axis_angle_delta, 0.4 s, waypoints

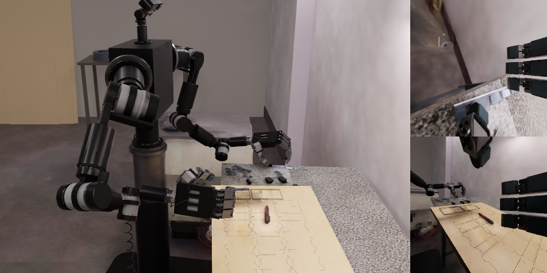R 336 -329 233, 13 96 -24, -76 25 60, 54, tips -112 -60 135, -116 -121 136, -92 -140 136, -68 -159 129. L 538 388 21, 23 10 -97, 82 51 25, 71, tips -108 62 134, -129 138 137, -103 157 138, -79 175 130. Base. Camera 510 -1593 875, -16 93 -34, 99 17 0

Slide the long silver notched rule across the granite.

right position: 0.0 0.0 0.0; rotation: -0.45 -0.08 -0.89 0.7; gripper: 5.3; thumb: 0.0 0.0 0.0; index: 0.0 0.0 0.0; middle: 0.0 0.0 0.0
left position: 3.8 -0.6 0.0; rotation: 0.67 0.74 0.02 1.3; gripper: 7.1; index: 0.1 -0.1 0.0; middle: 0.0 0.0 0.0; ring: 0.1 -0.1 0.0
base: 0.0 0.0 0.7
